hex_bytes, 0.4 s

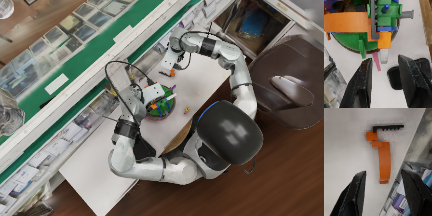R 49 791 418, -6 100 3, -88 -7 46, 39. L -56 728 186, 26 96 8, 49 -6 -87, 27. Camera 919, 0 97 24, 100 0 0

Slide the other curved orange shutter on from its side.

7D2861A218805F6725812800800800800800800AE8
